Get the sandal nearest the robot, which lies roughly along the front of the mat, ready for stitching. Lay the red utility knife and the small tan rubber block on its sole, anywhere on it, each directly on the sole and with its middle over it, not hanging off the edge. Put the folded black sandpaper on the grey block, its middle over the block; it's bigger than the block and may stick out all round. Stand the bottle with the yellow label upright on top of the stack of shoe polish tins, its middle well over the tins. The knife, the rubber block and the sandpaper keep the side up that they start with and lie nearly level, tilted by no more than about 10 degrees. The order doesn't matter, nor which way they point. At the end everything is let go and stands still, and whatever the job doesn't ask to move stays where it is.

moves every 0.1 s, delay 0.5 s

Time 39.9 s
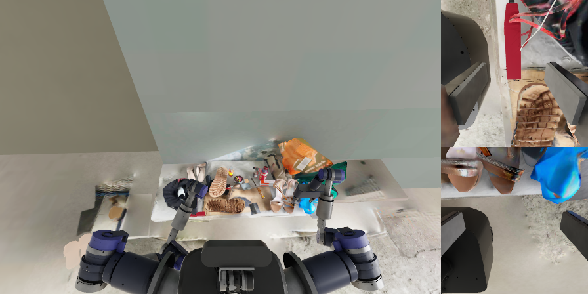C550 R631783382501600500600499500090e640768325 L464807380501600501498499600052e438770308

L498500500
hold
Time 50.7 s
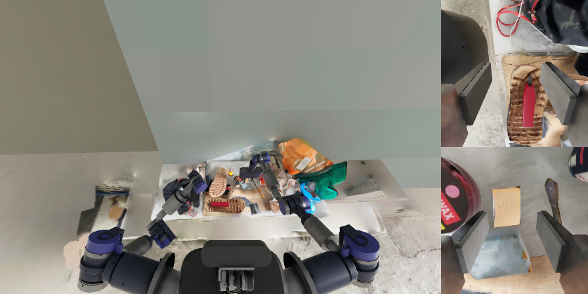C550 R557826444499599510600501508044e591743356 L469793385500600500501500600044e417763335

R500503500
R500502500
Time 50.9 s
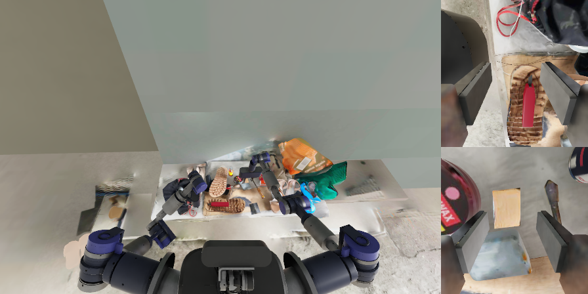C550 R557827445499599510600501508044e591743356 L469793385500600500501500600044e417763335

R499501500
hold
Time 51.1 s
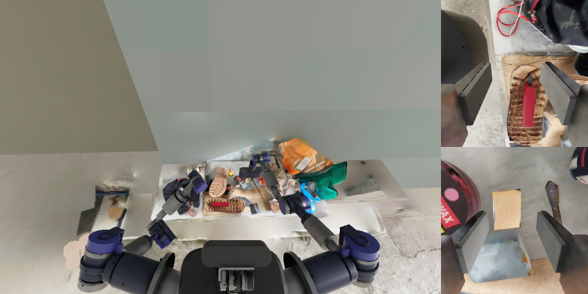C550 R557827445499599510600501508044e591743356 L469793385500600500501500600044e417763335

R498501500
hold
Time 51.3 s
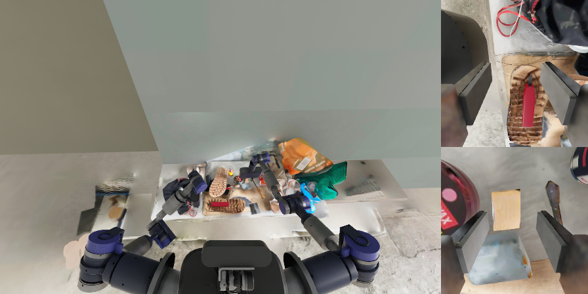C550 R557828445499599510600501508044e591743356 L469793385500600500501500600044e417763335

R499501500
hold
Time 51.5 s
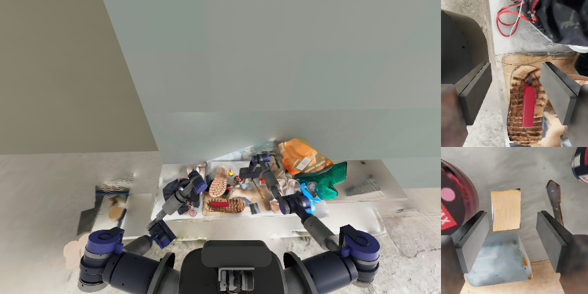C550 R557828445499599510600500508044e591743356 L469793385500600500501500600044e417763335

R500502500
R500503500
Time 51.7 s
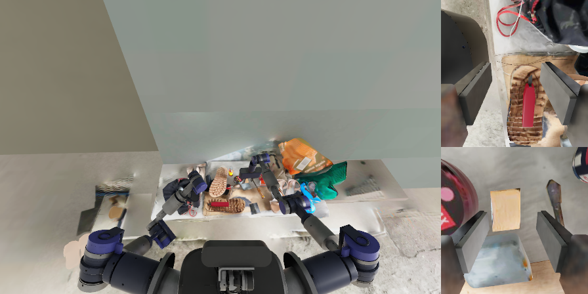C550 R557829445499599510600500508044e591742356 L469793385500600500501500600044e417763335

R500503500
R500502501
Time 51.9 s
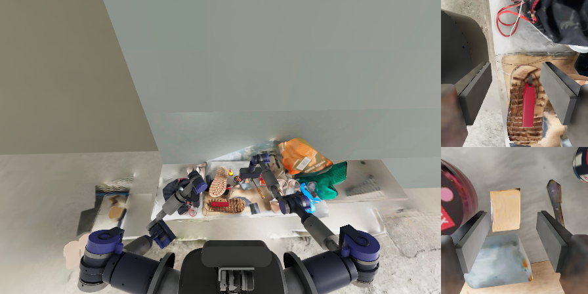C550 R557829445499599510600500508044e591742356 L469793385500600500501500600044e417763335

R500502501
hold
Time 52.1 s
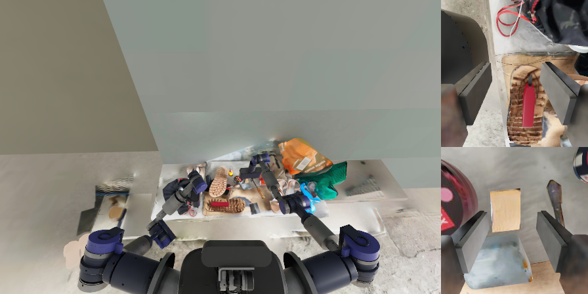C550 R557829445499599510600500508044e591742356 L469793385500600500501500600044e417763335

hold
hold
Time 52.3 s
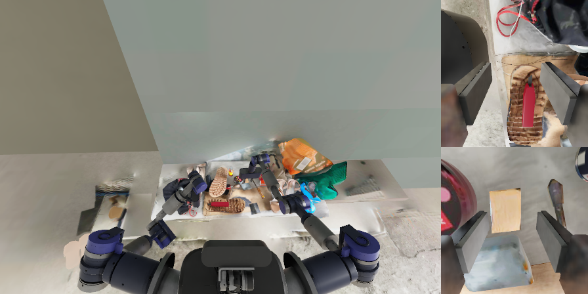C550 R557830445499599510600500508044e591742356 L469793385500600500501500600044e417763335

hold
hold
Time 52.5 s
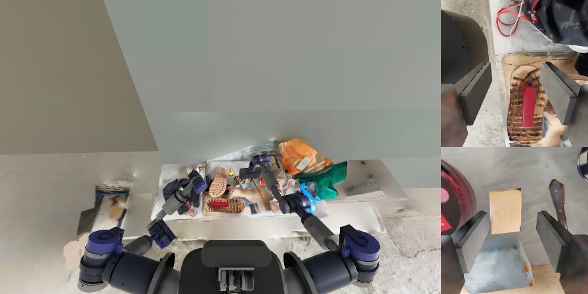C550 R557830445499599510600500508044e591742357 L469793385500600500501500600044e417763335

R500501500
R500502500
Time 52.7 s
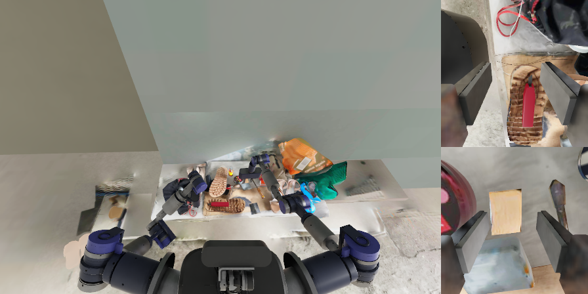C550 R557830445499599510600500508044e591742357 L469793385500600500501500600044e417763335

R500501500500500500460
R500500500500500500460
R500500500500500500469
R500500500500500500469
R500500500500500500470
hold
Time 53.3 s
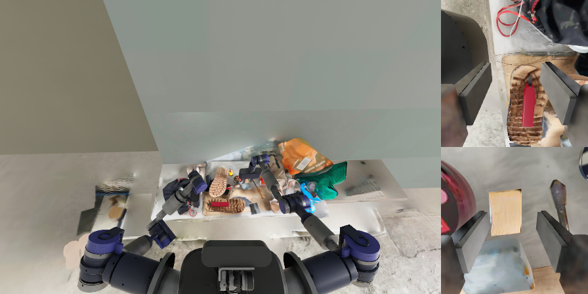C550 R557831445499599510600500508032e591742357 L469793385500600500501500600044e417763335

hold
R500493502
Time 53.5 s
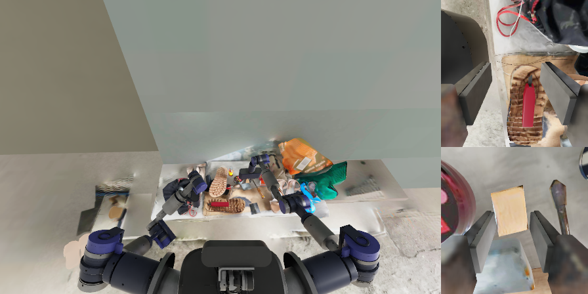C550 R557831445499599510600500508032e591742357 L469793385500600500501500600044e417763335

R500486503
R501472506
R501459509
R497460502
R494468491
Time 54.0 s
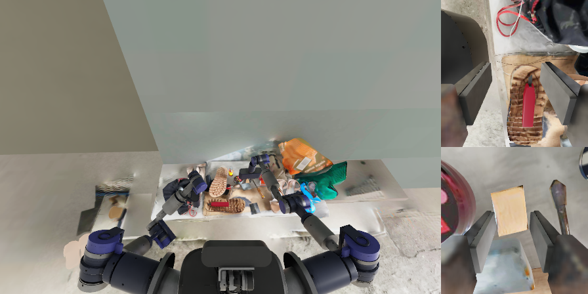C550 R557830445499600510600500508032e591741357 L469793385500600500501500600044e417763335

R488483471
R482494456
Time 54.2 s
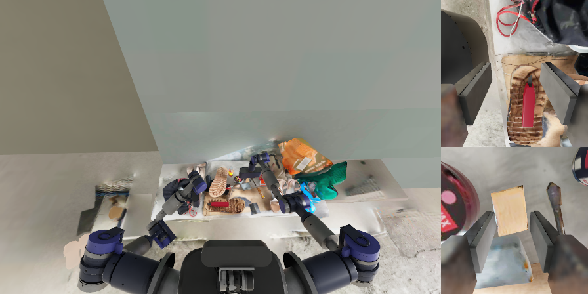C550 R557825446499600510600500508032e591740358 L469793385500600500501500600044e417763335

R478501446
R477502443
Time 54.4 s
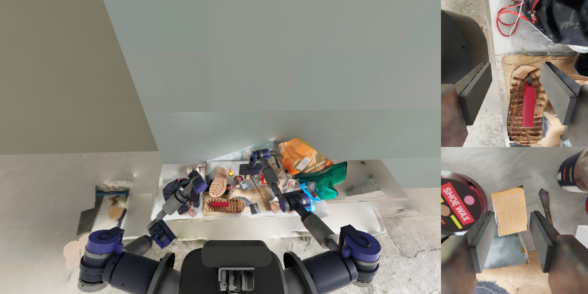C550 R557815448499599511600500508032e590740358 L469793385500600500501500600044e417763335

R477502441
R477502441
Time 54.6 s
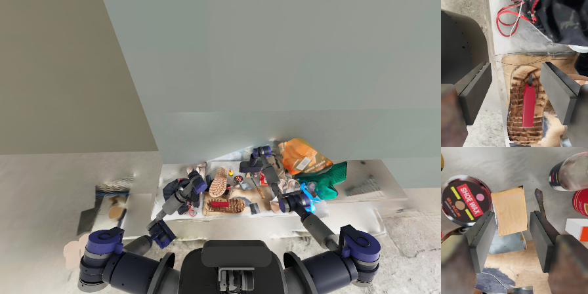C550 R555810443499599511600501507032e590744354 L469793385500600500501500600044e417763335

R477502443
R477502443
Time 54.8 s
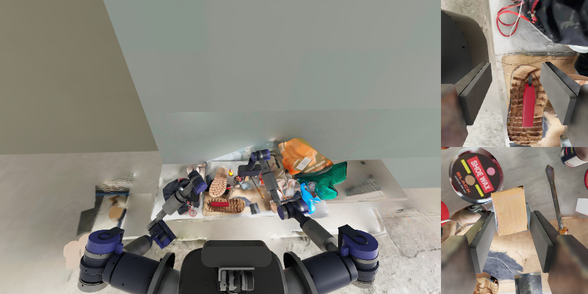C550 R551810432499599511600501507032e588750347 L469793385500600500501500600044e417763335

R480508452
R484515461
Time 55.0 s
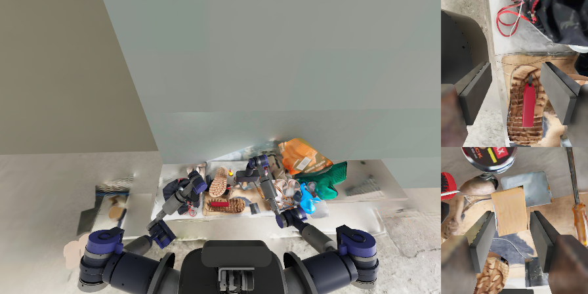C550 R546810420499599511600500507032e586757338 L469793385500600500501500600044e417763335

R491519477e509510487
R496520489e513507498
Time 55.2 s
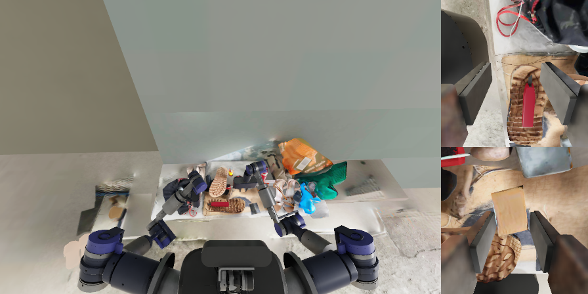C550 R541810408499599511600500507032e584761330 L469793385500600500501500600044e417763335

R500516498
R501511500
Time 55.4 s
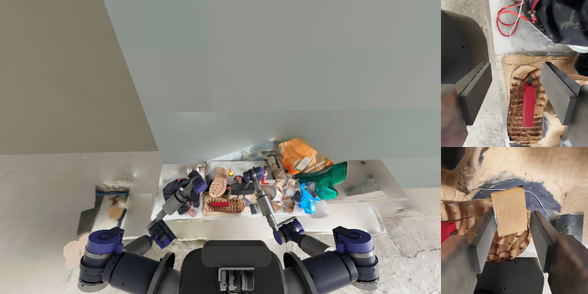C550 R537811398499599511600501508032e583765323 L469793385500600500501500600044e417763335

R500505499
hold
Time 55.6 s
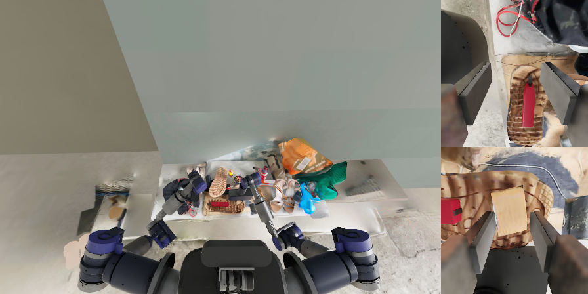C550 R534815391499599510600501508032e583767319 L469793385500600500501500600044e417763335

Re503500504
Re503500504
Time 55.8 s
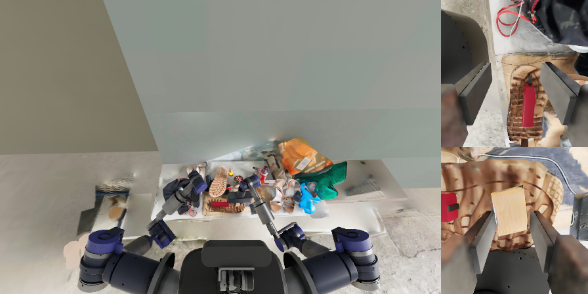C550 R534818392499599511600500508032e585768318 L469793385500600500501500600044e417763335

hold
hold
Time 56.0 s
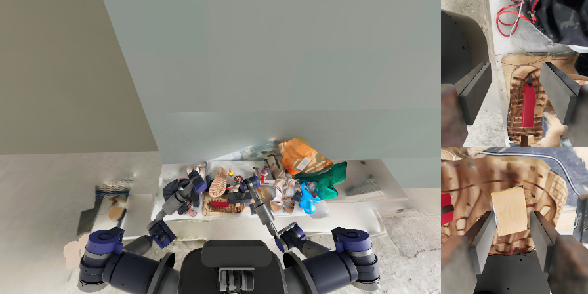C550 R534819392499599511600500508032e586768318 L469793385500600500501500600044e417763335

hold
R500502500
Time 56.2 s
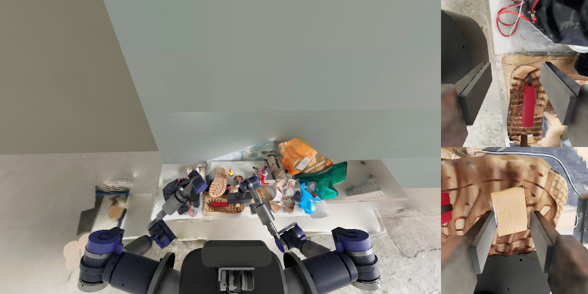C550 R534819391499599510600501508032e586768318 L469793385500600500501500600044e417763335

R500504500
R500502500500500500515
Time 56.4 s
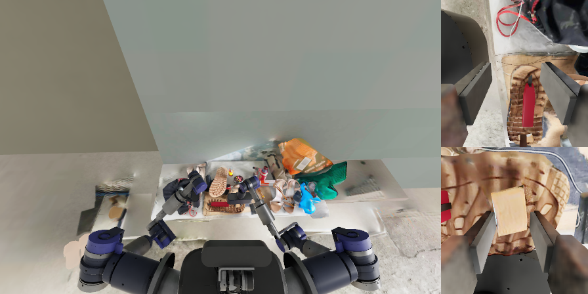C550 R534820391499599510600501508032e587768318 L469793385500600500501500600044e417763335

R500500500500500500515
R500500500500500500510
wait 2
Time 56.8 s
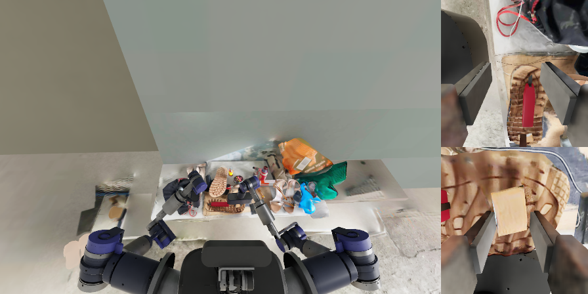C550 R534820391499599510600500508032e587768318 L469793385500600500501500600044e417763335

hold
R500492500
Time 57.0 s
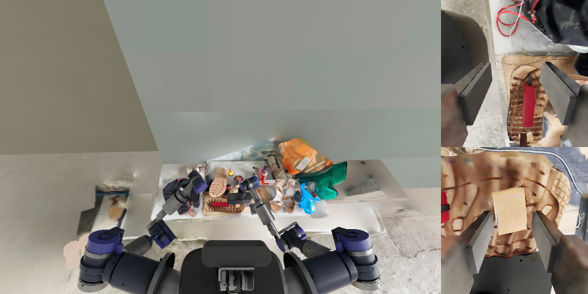C550 R534820391499599510600500508047e587768318 L469793385500600500501500600044e417763335

R500484500
R502470501499500500539e503494516
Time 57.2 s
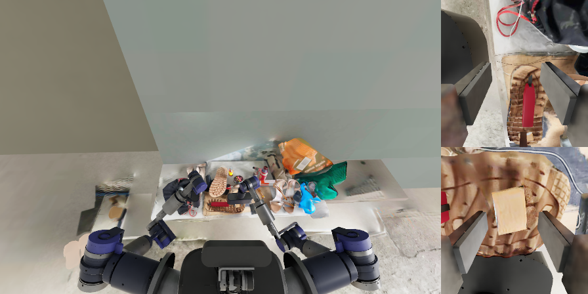C550 R534820391499599510600500508047e587768318 L469793385500600500501500600044e417763335

R503459501499499500539e503491522
R515459502499498499522
R524464501497497499500
R539477501496496500500
